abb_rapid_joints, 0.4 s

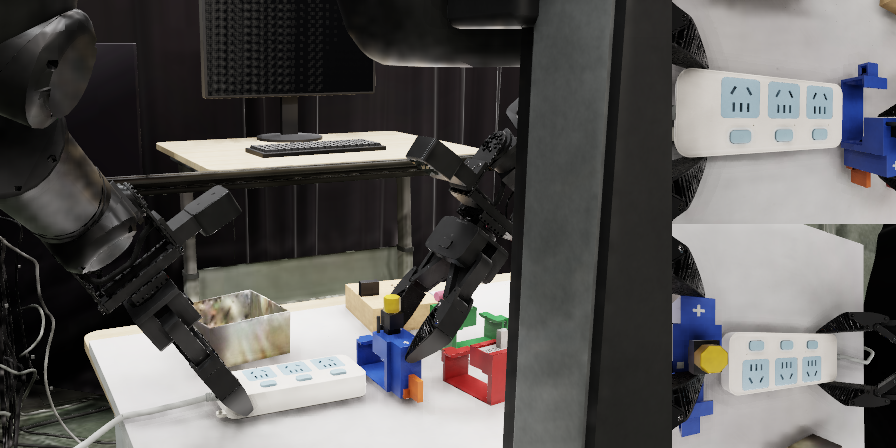R joints -12 -49 67 -111 -5 24 27, 197 -32 56, 1 63 -77, 100 -2 -1, 60. L joints 14 33 -19 -94 -26 1 -59, 233 149 13, -1 -58 -82, -100 2 0, 69. Camera -599 405 400, 89 -40 -21, -41 -91 0
T_ROB_R: MoveAbsJ [-12.2,-49.3,67.0,-111.3,-5.4,24.2,26.9], vmax, fine, tool0;
T_ROB_R: g_MoveTo 60.0;
T_ROB_L: MoveAbsJ [14.3,32.7,-18.7,-93.5,-26.5,1.0,-59.1], vmax, fine, tool0;
T_ROB_L: g_MoveTo 69.1;

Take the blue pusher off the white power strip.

T_ROB_R: MoveAbsJ [-22.4,-44.3,63.2,-101.2,-4.8,19.7,42.0], vmax, fine, tool0;
T_ROB_R: g_MoveTo 18.2;
T_ROB_L: MoveAbsJ [14.2,32.5,-18.8,-92.8,-26.6,0.5,-58.7], vmax, fine, tool0;
T_ROB_L: g_MoveTo 28.3;
